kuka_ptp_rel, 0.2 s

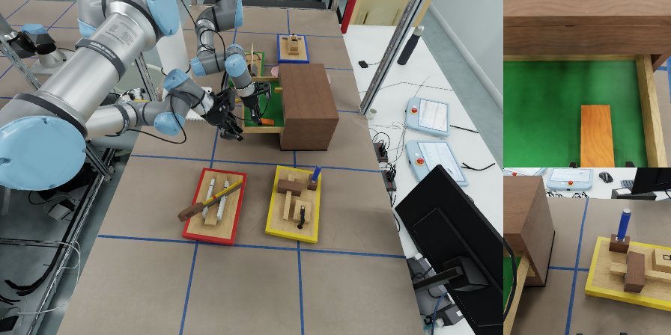R joints 20 -132 143 -45 67 71, 344 -472 276, 62 4 -79, 7 -100 0, 37. L joints -16 -174 -54 -90 -81 -82, 417 -258 148, 34 2 -94, 6 -100 0, 48. Camera 415 -1131 1006, -2 57 -82, 100 5 1

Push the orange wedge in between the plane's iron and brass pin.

R: GRIP(36.4)
L: PTP_REL {A1 -0.02, A2 -0.01, A3 0.18, A4 -0.17, A5 -0.02, A6 0.02}
L: GRIP(48.3)
